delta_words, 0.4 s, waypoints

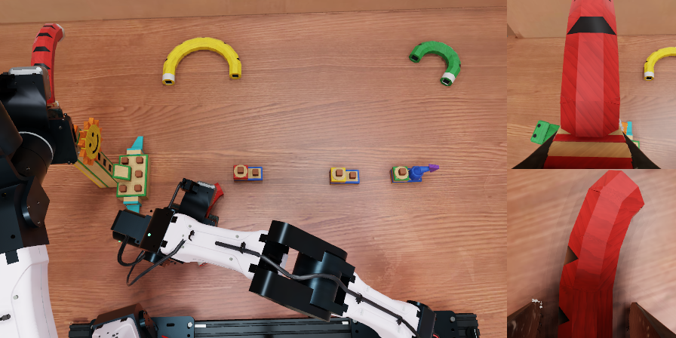R -128 890 210, 14 88 46, 95 1 -30, 55. L -309 554 286, -19 58 79, 98 14 13, 31. Camera 908, -1 94 34, 100 1 0

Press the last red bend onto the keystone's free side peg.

R right 2 down 1 away 4 tipaway 1 tipright 1 close 1 L up 1 tipaway 0 close 31
